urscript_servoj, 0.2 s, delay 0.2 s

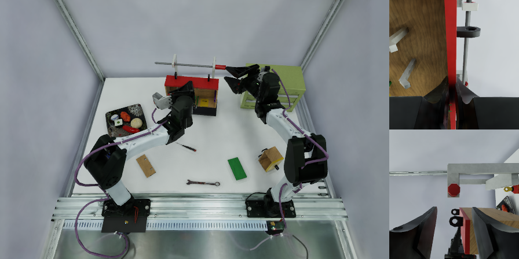R joints 8 94 66 27 -25 91, 471 -127 324, 83 56 0, 0 1 -100, 52. L joints -45 97 66 26 -53 -93, 432 40 303, 99 14 -3, 3 0 100, 8. Camera -174 2 951, 51 1 -86, 1 -100 -1
servoj([0.1402, 1.6433, 1.1566, 0.4766, -0.4423, 1.5878]) # right
rq_move(109) # right
servoj([-0.7922, 1.6853, 1.1592, 0.4468, -0.9217, -1.6238]) # left
rq_move(232) # left

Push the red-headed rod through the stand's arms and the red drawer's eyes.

servoj([0.1627, 1.7126, 1.2393, 0.4666, -0.4186, 1.5824]) # right
rq_move(107) # right
rq_move(255) # left
